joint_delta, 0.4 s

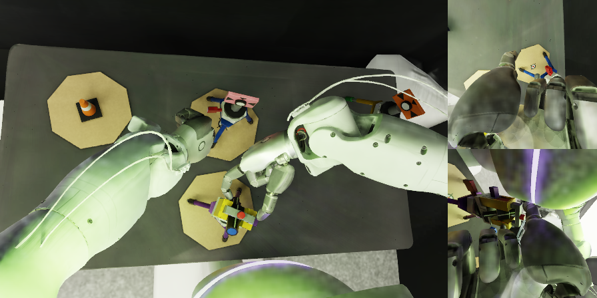R joints 122 -30 -39 98 -34 39 14, 295 1 263, -81 19 -55, -55 -55 62, 67, tips -60 -51 202, -58 -130 201, -29 -73 101, -9 -77 96, 11 -85 87. L joints 134 -27 -67 104 -127 -17 -4, 477 104 175, 57 9 -82, 24 -97 6, 66, tips -54 58 199, -53 137 198, -23 80 98, -2 81 92, 15 86 84. Camera 324 163 857, 14 -20 -97, -11 -98 19

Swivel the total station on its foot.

R496541504477480513534503t500500500i500501500 L500500500500500500500502t500501500i500499500r500500500
